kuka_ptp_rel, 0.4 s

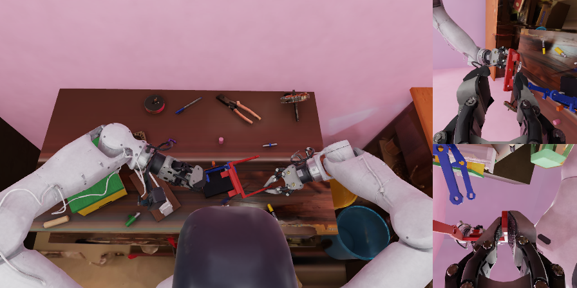R joints 48 -51 -76 -90 123 37 66, 374 -162 196, -20 86 -47, -91 -34 -23, 6. L joints -50 -48 51 -98 76 4 68, 340 48 340, -33 -88 -35, -10 40 -91, 29. Camera 78 14 1111, 45 -2 -90, -1 -100 1

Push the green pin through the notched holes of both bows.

R: PTP_REL {A1 4.97, A2 -3.09, A3 1.94, A4 -2.22, A5 -3.79, A6 -3.72, A7 -4.99}
R: GRIP(0.0)
L: PTP_REL {A1 -6.12, A2 7.74, A3 5.70, A4 -8.85, A5 -1.97, A6 -7.78, A7 -8.45}
L: GRIP(30.7)
